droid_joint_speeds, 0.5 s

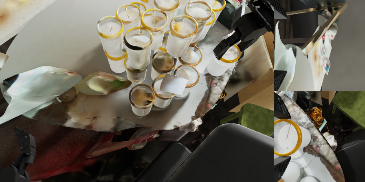R joints 104 -63 -105 -116 6 -64 79, 219 -464 115, 6 -2 -100, 38 93 0, 86. L joints 7 9 15 -157 13 70 -11, 479 237 173, 95 -15 -27, -16 -99 -1, 108. Camera 159 35 686, 29 -28 -92, -70 -72 0

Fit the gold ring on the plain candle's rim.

[-0.01, 0.00, 0.03, -0.01, 0.04, 0.01, -0.03, 0.30, 0.00, 0.00, 0.00, 0.00, 0.00, 0.00, 0.00, 0.00]
